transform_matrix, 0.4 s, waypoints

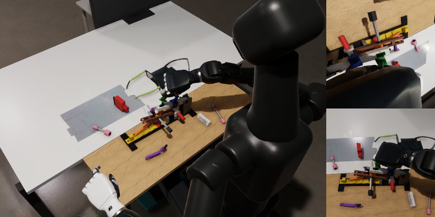R 441 30 165, 21 34 -91, 23 89 39, 10, tips -30 91 168, -32 128 175, -33 99 117, -52 101 114, -69 103 109. L 277 397 164, 78 -39 -48, 62 45 64, 37, tips -8 83 174, -7 140 185, 6 98 122, 25 101 123, 44 103 122. Camera -267 552 1054, 55 -39 -74, -58 -81 0
right matrix: -0.949 0.234 0.212 0.441 0.297 0.891 0.344 0.030 -0.109 0.389 -0.915 0.165; gripper: 0.010; thumb: -0.030 0.091 0.168; index: -0.032 0.128 0.175; middle: -0.033 0.099 0.117; ring: -0.052 0.101 0.114; little: -0.069 0.103 0.109
left matrix: 0.034 0.624 0.781 0.277 0.802 0.449 -0.394 0.397 -0.597 0.639 -0.485 0.164; gripper: 0.037; thumb: -0.008 0.083 0.174; index: -0.007 0.140 0.185; middle: 0.006 0.098 0.122; ring: 0.025 0.101 0.123; little: 0.044 0.103 0.122

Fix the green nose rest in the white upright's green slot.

right matrix: -0.950 0.233 0.209 0.442 0.295 0.890 0.349 0.032 -0.104 0.393 -0.914 0.161; gripper: 0.000
left matrix: 0.040 0.630 0.776 0.277 0.807 0.438 -0.397 0.397 -0.589 0.642 -0.491 0.164; gripper: 0.042; thumb: -0.008 0.085 0.174; index: -0.007 0.138 0.185
